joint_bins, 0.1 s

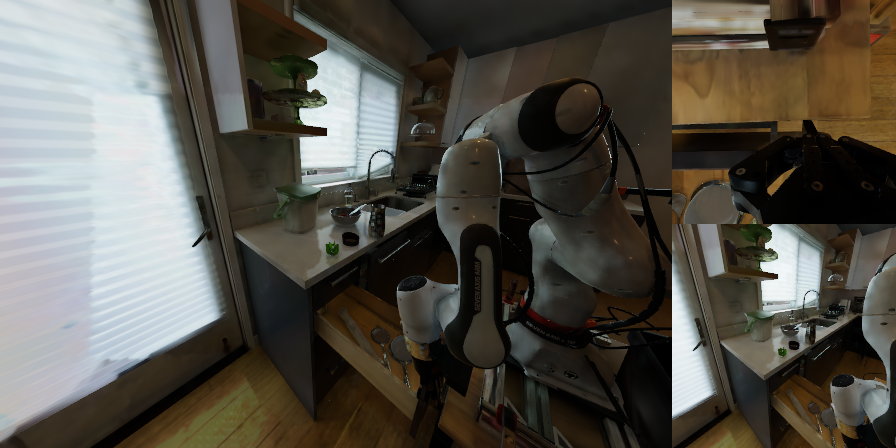R joints 24 27 24 -157 17 169 30, 158 258 -203, -34 0 -94, 2 100 -1, 0. Camera 159 659 413, 63 -69 -36, -74 -68 1

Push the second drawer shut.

128 128 128 128 128 128 128 0
